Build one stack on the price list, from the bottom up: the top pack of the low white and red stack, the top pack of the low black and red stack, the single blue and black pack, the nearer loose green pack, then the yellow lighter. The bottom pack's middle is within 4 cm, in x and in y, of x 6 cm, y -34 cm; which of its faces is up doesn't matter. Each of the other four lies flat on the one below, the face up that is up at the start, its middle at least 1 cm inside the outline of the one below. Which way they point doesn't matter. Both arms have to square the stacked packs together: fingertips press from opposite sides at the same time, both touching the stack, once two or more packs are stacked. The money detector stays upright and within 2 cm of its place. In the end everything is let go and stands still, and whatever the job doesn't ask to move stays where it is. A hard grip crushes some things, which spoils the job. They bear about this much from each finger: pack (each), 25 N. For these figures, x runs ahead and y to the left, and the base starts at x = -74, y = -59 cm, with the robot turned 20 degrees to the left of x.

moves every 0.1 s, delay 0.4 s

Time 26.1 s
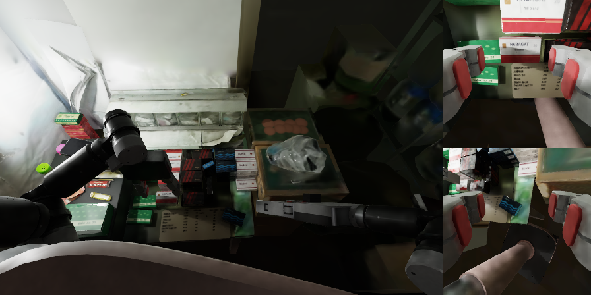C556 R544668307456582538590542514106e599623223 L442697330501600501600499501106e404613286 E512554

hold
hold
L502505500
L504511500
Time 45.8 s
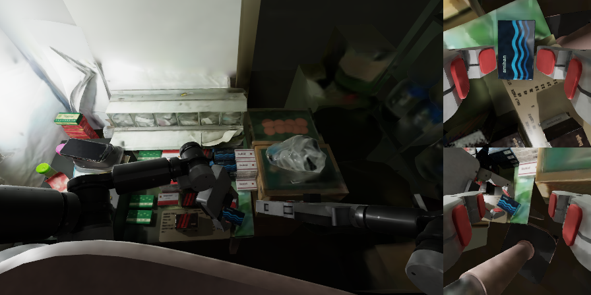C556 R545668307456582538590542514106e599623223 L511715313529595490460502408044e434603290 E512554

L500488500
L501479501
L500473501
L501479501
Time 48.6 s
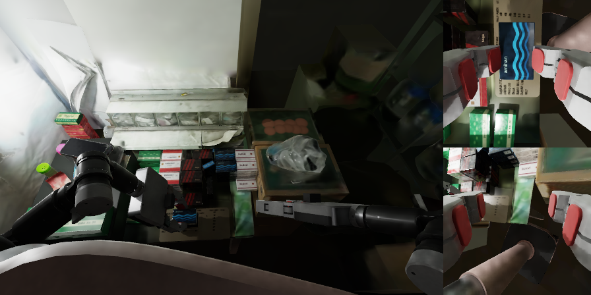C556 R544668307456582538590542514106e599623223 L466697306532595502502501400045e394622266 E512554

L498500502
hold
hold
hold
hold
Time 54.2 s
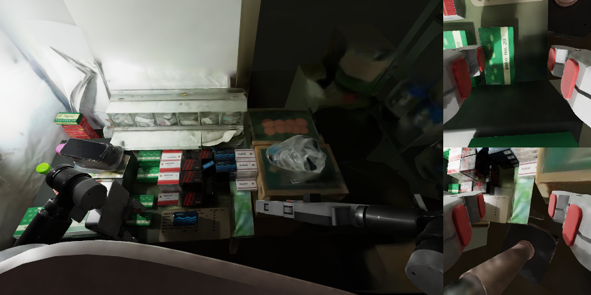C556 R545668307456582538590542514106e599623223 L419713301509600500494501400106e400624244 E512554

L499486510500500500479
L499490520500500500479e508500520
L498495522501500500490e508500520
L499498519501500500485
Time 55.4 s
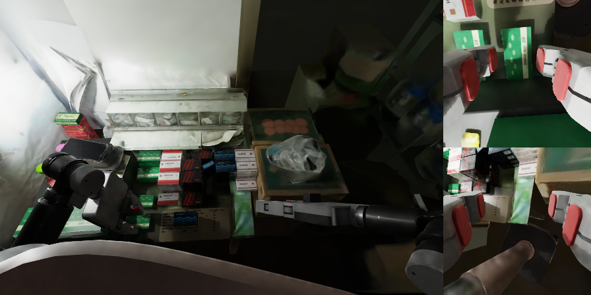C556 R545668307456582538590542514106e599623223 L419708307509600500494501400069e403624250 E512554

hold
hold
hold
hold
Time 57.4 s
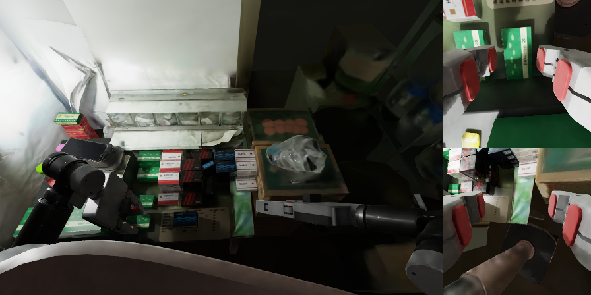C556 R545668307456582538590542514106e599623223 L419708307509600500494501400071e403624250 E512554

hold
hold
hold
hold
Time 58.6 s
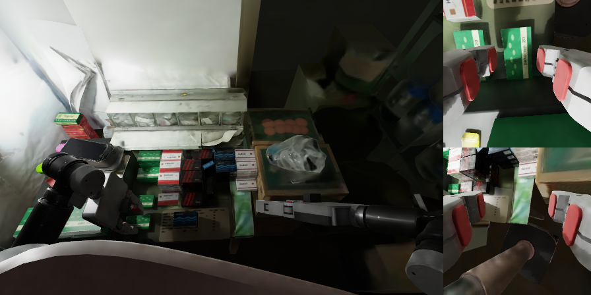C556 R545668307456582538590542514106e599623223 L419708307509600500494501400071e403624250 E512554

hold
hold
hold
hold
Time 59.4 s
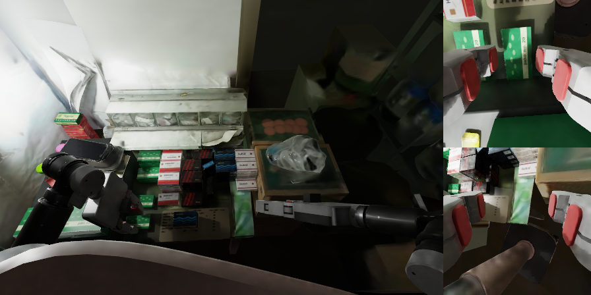C556 R545668307456582538590542514106e599623223 L419708307509600500494501400070e403624250 E512554

L500513498500494500500
L500517498500497500500
L499516498
L499514498
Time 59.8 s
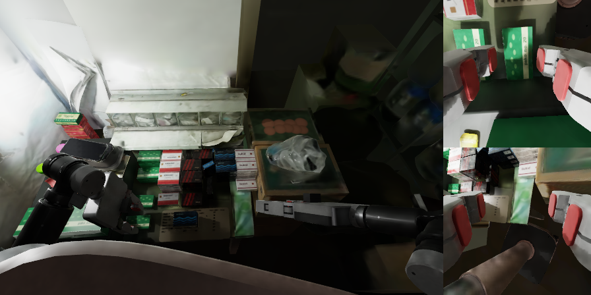C556 R545668307456582538590542514106e599623223 L419709307509600501497501400071e403624250 E512554

L500508499499500500474
L500502499499500500477
hold
L500499500500500500505
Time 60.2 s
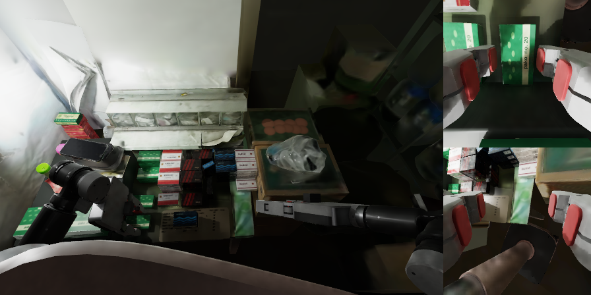C556 R545668307456582538590542514106e599623223 L419715307509600502502501400069e403624247 E512554

hold
hold
L500500500500499500505
hold
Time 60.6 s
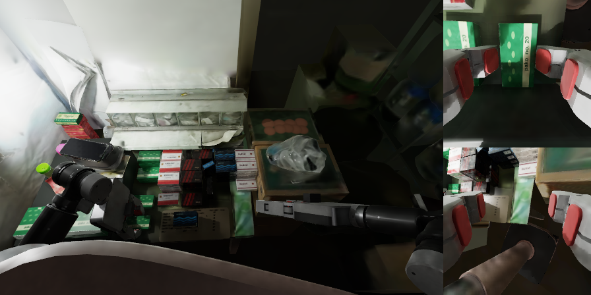C556 R545668307456582538590542514106e599623223 L419717306509600501502501400046e403624247 E512554

hold
hold
hold
hold
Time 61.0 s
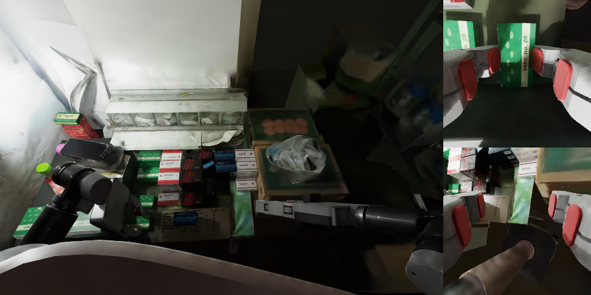C556 R545668307456582538590542514106e599623223 L419717306509600501502500400045e403624247 E512554

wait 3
L500494500
L500488500
L500479501
L500473501
L501479502
L501486502
L500493500e508499501
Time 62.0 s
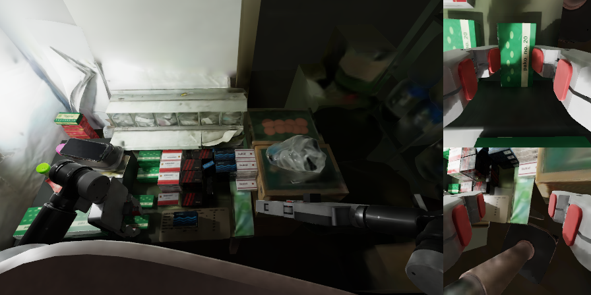C556 R545668307456582538590542514106e599623223 L418713306509600500503500400045e403624248 E512554

L500498501e507499499
hold
hold
hold
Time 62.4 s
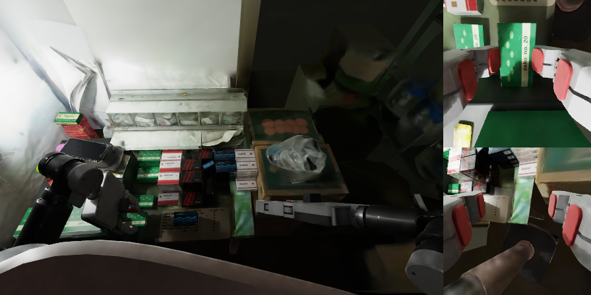C556 R545668307456582538590542514106e599623223 L418706306509600500502500400045e405624250 E512554

L506494500
L511489500
L523479501
L532470501
L543467503
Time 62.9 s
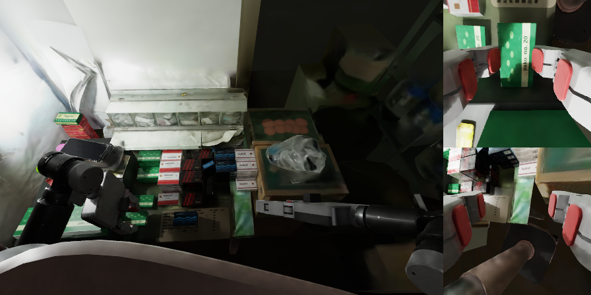C556 R545668307456582538590542514106e599623223 L418705306509600500503500400045e407624250 E512554

L548469503
L553477503
L556485503501501500500
L555493502
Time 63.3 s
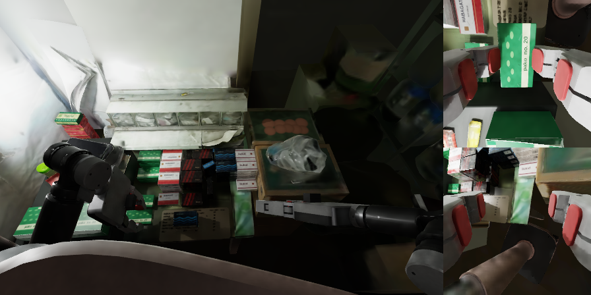C556 R545668307456582538590542514106e599623223 L429696306509600500503500400045e415623254 E512554

L552498501e511494511
L540505500500502500500e498498513
L526510501
L514511501
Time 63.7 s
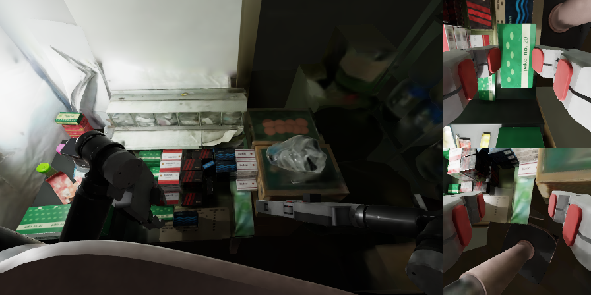C556 R545668307456582538590542514106e599623223 L450688306509600501503500400045e428620259 E512554

L505512500
L501507499e487503506
L500502499e489502507
L499499502
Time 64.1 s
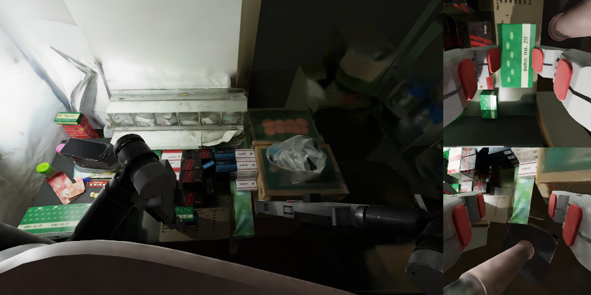C556 R545668307456582538590542514106e599623223 L466690307509600501501501400045e431618262 E512554

L500499500
hold
hold
L500505500
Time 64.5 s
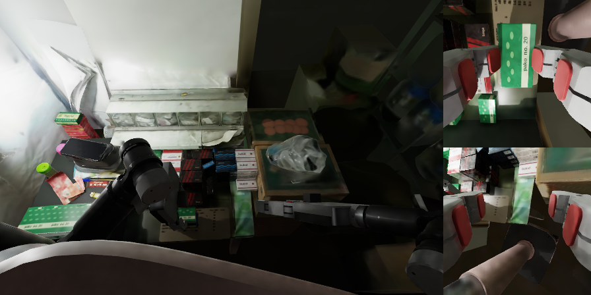C556 R545668307456582538590542514106e599623223 L467693307509600501501501400045e428619263 E512554

L500509500
L499511500
L499512500e485503505
L499510499e485503506
L499507500
L500503500500500500540
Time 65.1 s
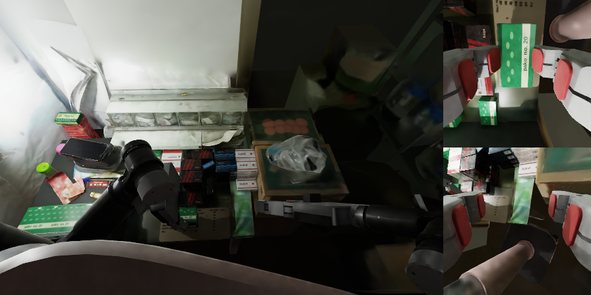C556 R545668307456582538590542514106e599623223 L467695307509600501501501400045e427619263 E512554

L499501500500500500540
L500500500500500500538
L500499499500500500524
L500499500500500500509
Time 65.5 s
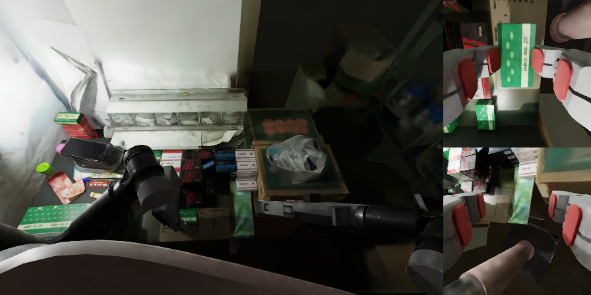C556 R545668307456582538590542514106e599623223 L467699307509600501501501400057e423620264 E512554

hold
hold
hold
hold
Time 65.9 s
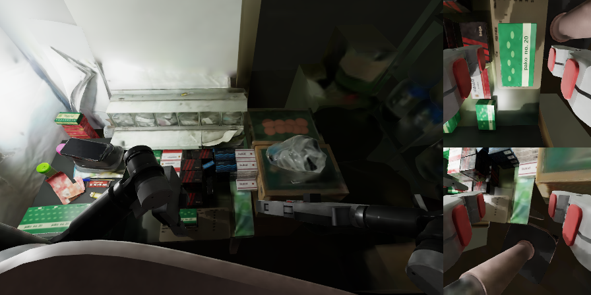C556 R545668307456582538590542514106e599623223 L467699307509600501501501400106e423620264 E512554

hold
L500492500
L499484500
L495477502
L491474504500499500500e497496514
L489478506500490500500e498497511
L487484507500482501500
L481485507499475501500
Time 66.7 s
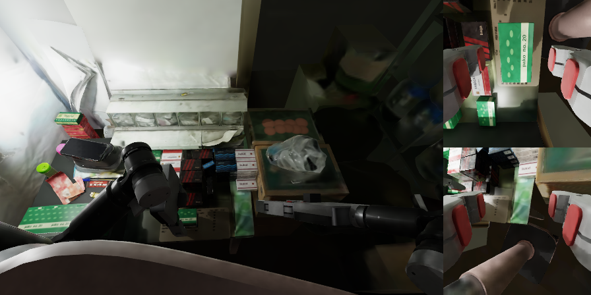C556 R545668307456582538590542514106e599623223 L466695307508600501501501400106e424620265 E512554

L473485509499470501500
L469486511499469502500e500497506
L468487511498469502500e498496510
L467487513499469502500
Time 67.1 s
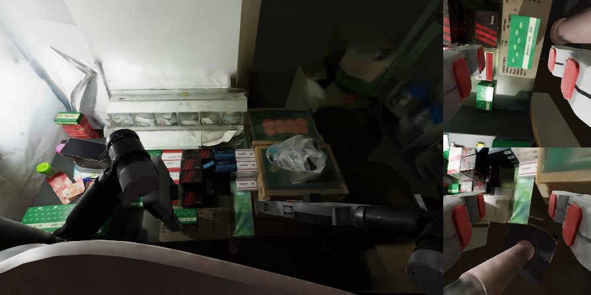C556 R545668307456582538590542514106e599623223 L460686309507600502520500402106e425619268 E512554

L467487512499469502500
L467488511499469502500
L467488511499468502500
L469490510499471501500
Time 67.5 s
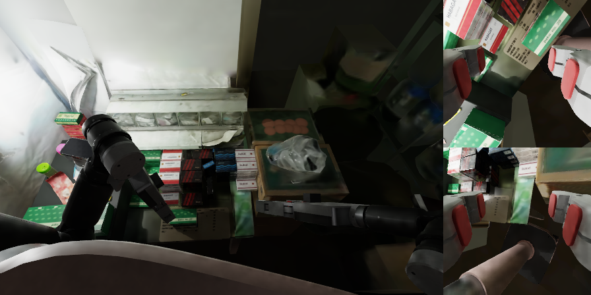C556 R545668307456582538590542514106e599623223 L447681313504600502562499421106e426617270 E512554

L472492508499474501500e493495512
L473494507500483501500e488498511
L473495507500491501500
L460496507500496501500
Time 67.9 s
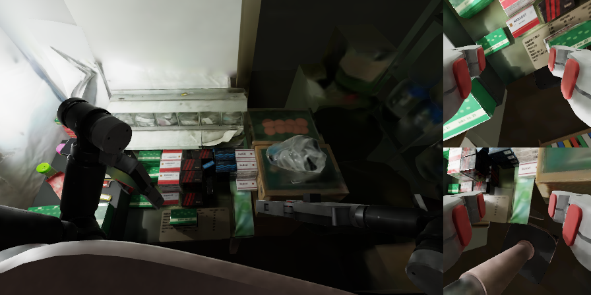C556 R545668307456582538590542514106e599623223 L433676318500600502591500458106e427615274 E512554

L448495507
L442497507
L440499507
L447502505
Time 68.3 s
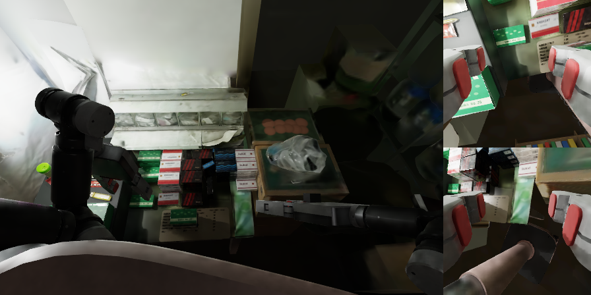C556 R545668307456582538590542513106e599623223 L420674321499600501598501479106e422614279 E512554

L456505504
L472517502
L484527500
L493524498e500506488
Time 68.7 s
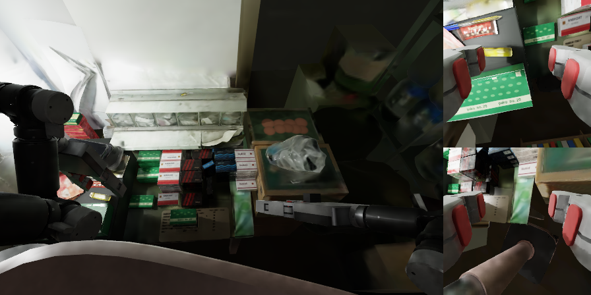C556 R545668307456582538590542514106e599623223 L397673323498600501598502479106e408614282 E512554

L498517498e504503492
L501508499
L500502498
hold
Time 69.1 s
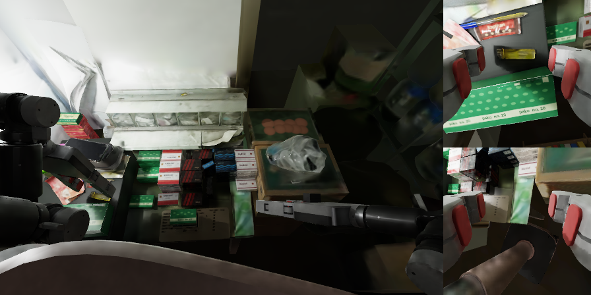C556 R544668307456582538590542514106e599623223 L386681325498600501598502479106e400615279 E512554

hold
hold
L500504500
L500509500
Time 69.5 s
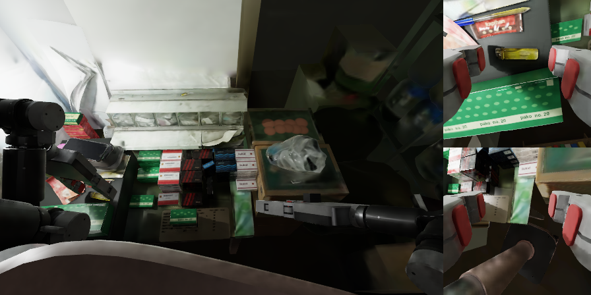C556 R545668307456582538590542514106e599623223 L386684324498600501598502479106e401616277 E512554

L500512499
L501513498
L501510499
L500508499
L500505500
L500504499
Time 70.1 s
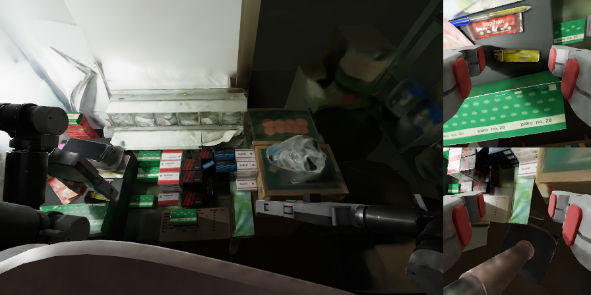C556 R545668307456582538590542514106e599623223 L387688325498600501598502479106e401617275 E512554

hold
hold
hold
hold
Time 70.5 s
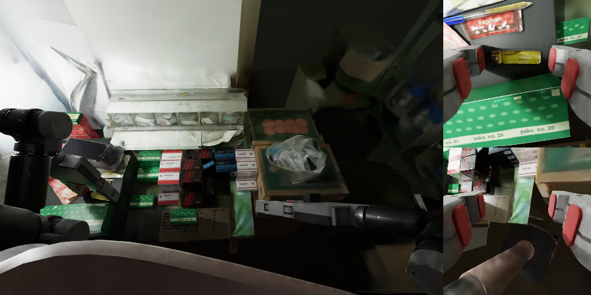C556 R545668307456582538590542514106e599623223 L387691325498600501598502479106e401618273 E512554

hold
L500500500
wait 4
L500500500500500500460
L500500500500500500460
L501500500500500499492
L501498500
hold
